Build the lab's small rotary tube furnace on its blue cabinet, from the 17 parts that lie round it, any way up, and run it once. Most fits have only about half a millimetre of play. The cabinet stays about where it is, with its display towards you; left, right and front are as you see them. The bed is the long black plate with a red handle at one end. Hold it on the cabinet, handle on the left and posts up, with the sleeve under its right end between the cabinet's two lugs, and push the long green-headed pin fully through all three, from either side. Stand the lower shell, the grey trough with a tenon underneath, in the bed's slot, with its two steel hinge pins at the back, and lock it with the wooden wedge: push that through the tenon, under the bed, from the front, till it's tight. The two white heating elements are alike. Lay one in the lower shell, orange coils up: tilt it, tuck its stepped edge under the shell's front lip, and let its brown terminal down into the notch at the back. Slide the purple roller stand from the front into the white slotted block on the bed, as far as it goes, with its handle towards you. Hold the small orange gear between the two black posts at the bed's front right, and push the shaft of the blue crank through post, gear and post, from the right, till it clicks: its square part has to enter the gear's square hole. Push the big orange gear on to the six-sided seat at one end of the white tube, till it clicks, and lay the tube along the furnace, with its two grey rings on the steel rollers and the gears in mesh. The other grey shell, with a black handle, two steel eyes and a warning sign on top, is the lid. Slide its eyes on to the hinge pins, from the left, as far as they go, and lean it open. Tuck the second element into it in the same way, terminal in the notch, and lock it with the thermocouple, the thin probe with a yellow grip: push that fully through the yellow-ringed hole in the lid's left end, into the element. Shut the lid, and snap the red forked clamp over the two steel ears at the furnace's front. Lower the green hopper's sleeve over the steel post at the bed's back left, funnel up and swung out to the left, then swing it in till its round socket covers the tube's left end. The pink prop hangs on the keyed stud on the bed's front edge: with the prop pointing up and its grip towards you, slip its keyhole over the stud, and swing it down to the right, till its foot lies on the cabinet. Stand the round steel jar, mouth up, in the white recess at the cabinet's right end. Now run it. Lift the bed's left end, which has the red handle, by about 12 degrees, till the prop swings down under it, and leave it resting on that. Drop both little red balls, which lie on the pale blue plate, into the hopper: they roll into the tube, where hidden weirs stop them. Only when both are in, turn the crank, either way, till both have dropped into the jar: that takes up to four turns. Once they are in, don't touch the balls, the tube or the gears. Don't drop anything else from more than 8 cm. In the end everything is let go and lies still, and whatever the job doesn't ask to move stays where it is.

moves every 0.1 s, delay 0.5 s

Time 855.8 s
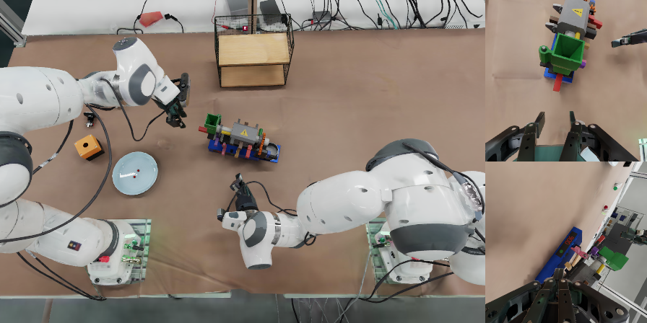C570 R492742324481540590449418525000e576620277 L441722371522596485504484401042e388593289

L463500481496484509500
L469500483497486507500
L467503481497485507500
L464505478497484509500
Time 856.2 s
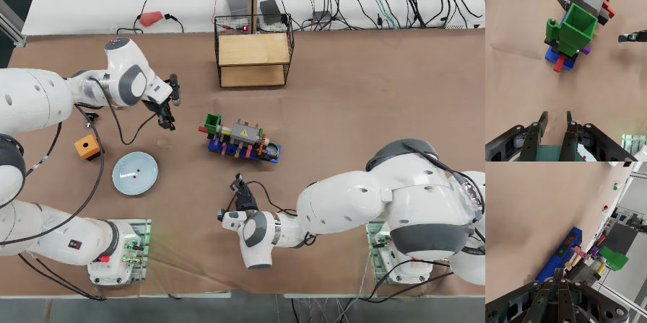C570 R492742324481540590449418525000e576620277 L430722367516597481522478405032e386592286

L469504481498487508500
L468506479498485508500
L467507477498484509500
L472506480498486508500
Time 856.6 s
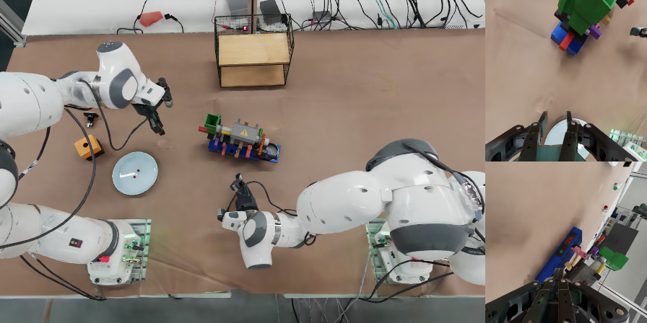C570 R492742324481540590449418525000e576620277 L420723363510597478538476411032e384591283

L471509478498485509500
L470512477499484510500
L475511480500487508500
L475515479500486508500
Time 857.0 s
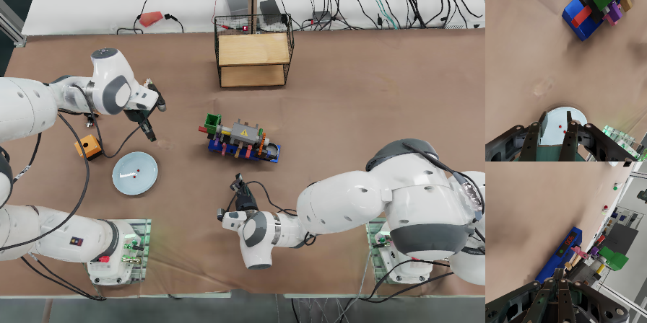C570 R492742324481540590449418525000e576620277 L410726357504597476554477419032e382591281

L475519478501484510500
L480517484502487508500
L483521484502487508500
L486522486502487508500
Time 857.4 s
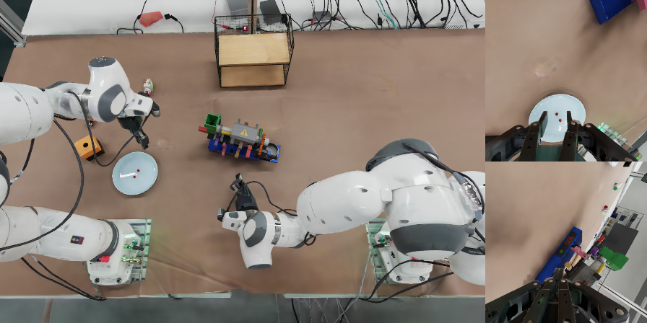C570 R492742324481540590449418525000e576620277 L401730351497596472569481430032e381590280

L488524487502487508500
L492520492502491505500
L496520495502493504500
L497519498502494504500
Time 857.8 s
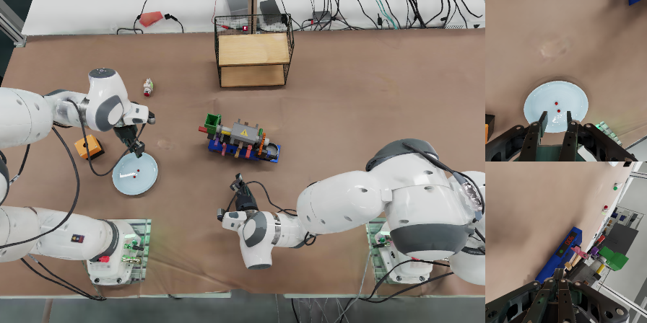C570 R492742324481540590449418525000e576620277 L394735344492595469580487441032e381590280

L498519499502494504500
L499517500502495503500
L500516500502497501500
L500515501
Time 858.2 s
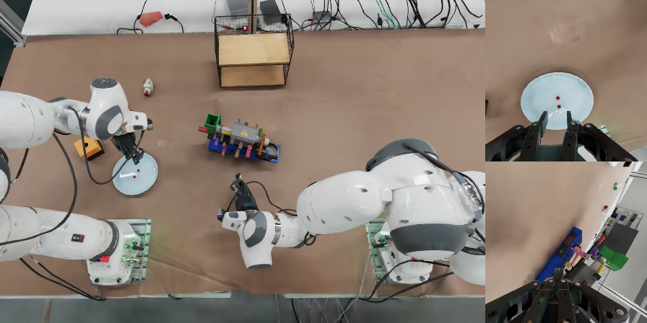C570 R492742324481540590449418525000e576620277 L390740339488594468587494452032e381590281

L500515501
L500515501
L500514501
L501511502
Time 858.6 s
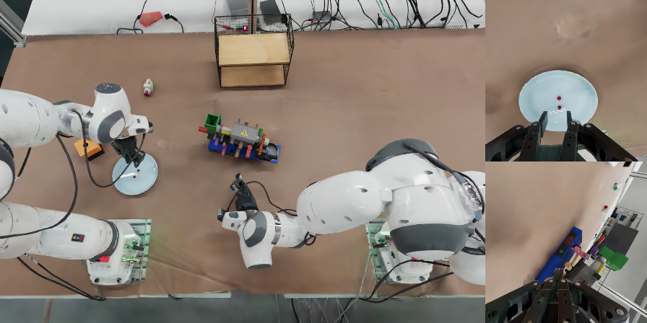C570 R492742324481540590449418525000e576620277 L389744337486593467590499457032e382591284

L502508502
L502506503
L502505503
L502505504
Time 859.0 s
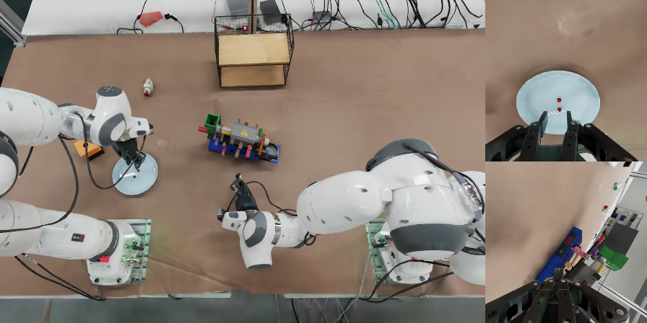C570 R492742324481540590449418525000e576620277 L388747337486593467591499458032e382592286

L501505502
L500504501
L500503500
hold
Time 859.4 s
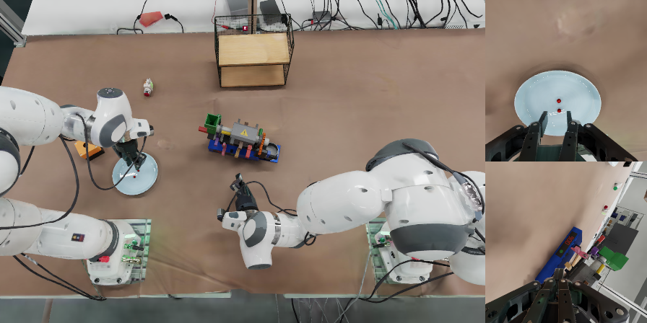C570 R492742324481540590449418525000e576620277 L388748336486593467591499458032e382592288

hold
hold
hold
L500503500
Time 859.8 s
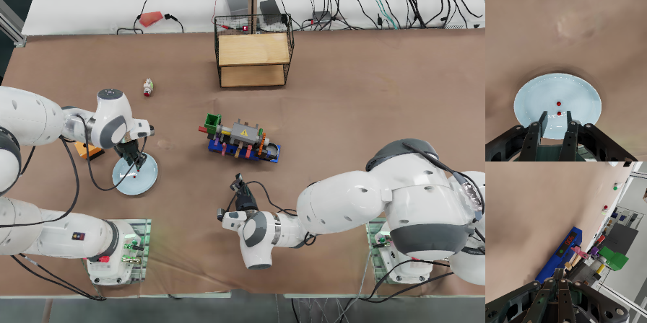C570 R492742324481540590449418525000e576620277 L389749337486594469591499458032e382592288

L499507498
L498514496
L498518494
L498516494499499501500
L498515495
L498512496
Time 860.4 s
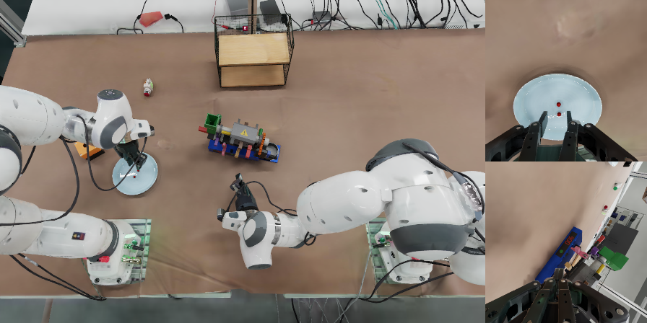C570 R492742324481540590449418525000e576620277 L389750337486594469591499458032e382592289

L498511497
L498508498
L497507498
L497506498
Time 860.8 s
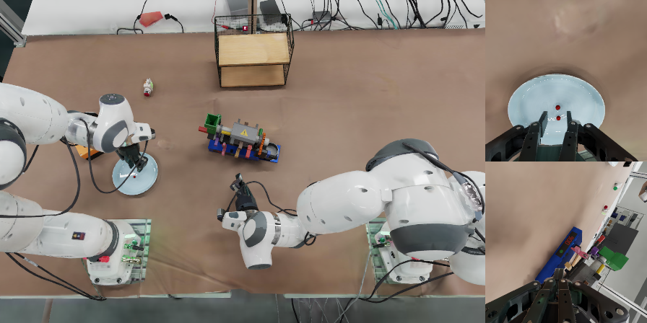C570 R492742324481540590449418525000e576620277 L388754336486594469591499458032e383593292

L497506498
L497506498
L497505498
L497505498
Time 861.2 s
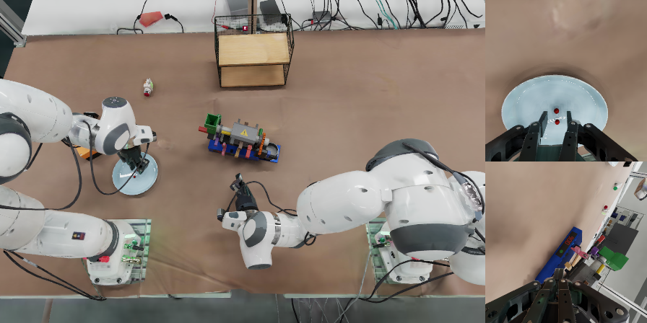C570 R492742324481540590449418525000e576620277 L388757335486594468591499458032e383595296

L497503498
L497502499
L497501499
L497501499
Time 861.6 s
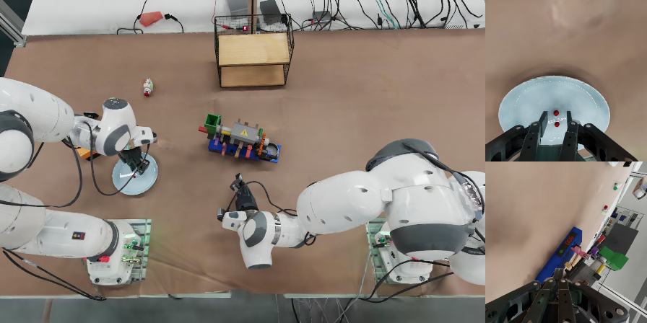C570 R492742324481540590449418525000e576620277 L388758334486594468591499458032e383595297

L497501499
L497500499
L497500499
hold
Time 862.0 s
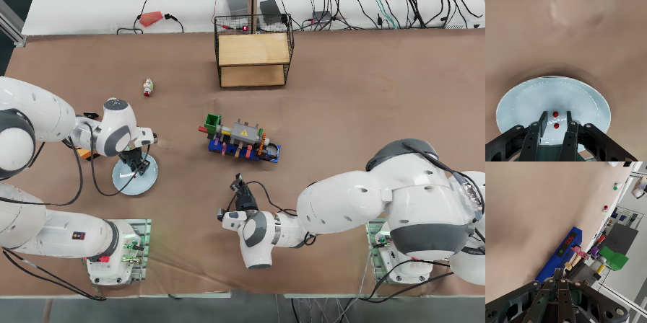C570 R492742324481540590449418525000e576620277 L388759334486594468591499458032e383596298

hold
hold
hold
L501501500
L501502501
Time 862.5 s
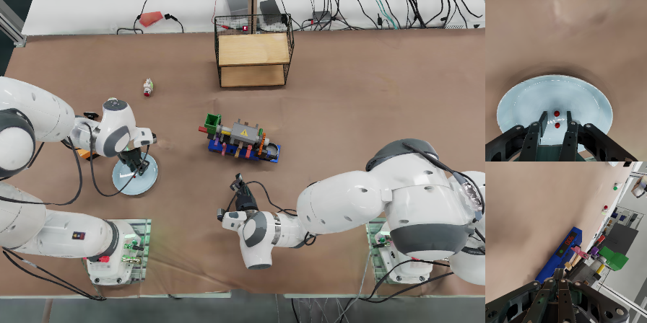C570 R492742324481540590449418525000e576620277 L387759334486594468591500458032e383596298

L501502501500501500485
L501502501500501500485
L501502501500501500485
L500500500
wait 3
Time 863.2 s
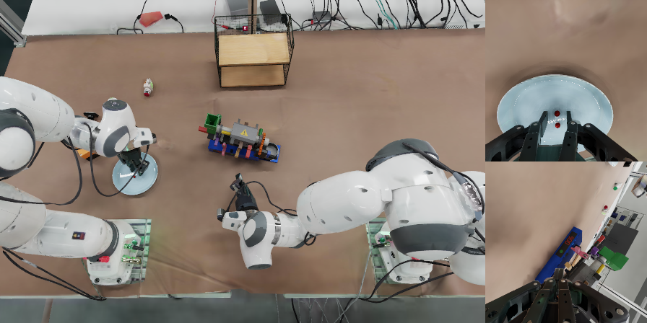C570 R492742324481540590449418525000e576620277 L388759334486594468591500458025e383596298

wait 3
L499500500500500500483
L499500500500500500483
L499500500500500500484
L499500500500500500492
L500500500500500500492
L500500500500500500492
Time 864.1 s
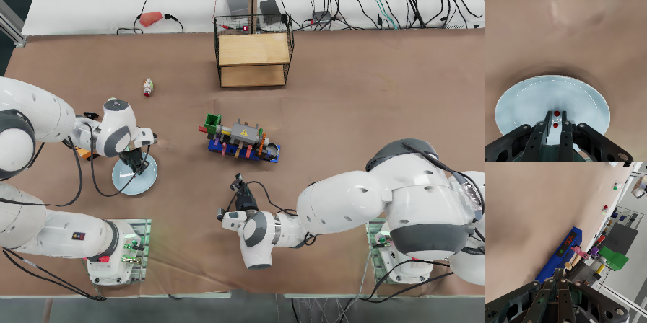C570 R492742324481540590449418525000e576620277 L388759334485594468591500458017e383595298

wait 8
L500491500
L500482500
L501467500
L503452501500501500492
L511435504500503500492
L520423508501505499492
L531419511501506498492
L539419513501506497492
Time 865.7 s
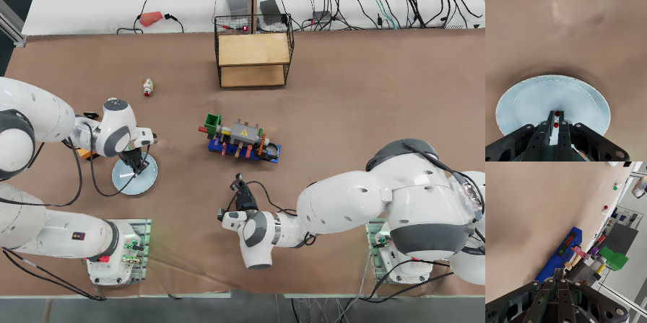C570 R492742324481540590449418525000e576620277 L388758334485594468591500458009e383595296

L547424514500506496492
L552430514499507496492
L558436516498507496492
L562441517497507496492
